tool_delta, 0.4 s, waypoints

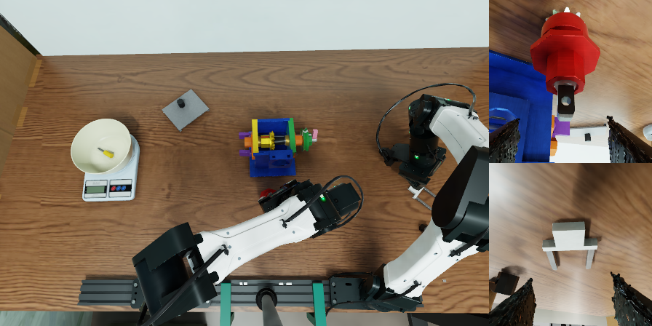R 443 740 214, 35 87 -35, 68 2 73, 48. L 44 679 157, -29 85 45, -86 -2 -51, 49. Camera 799, -4 94 34, 100 4 0

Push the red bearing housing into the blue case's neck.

R500500500500500500499 L495498492503502498501
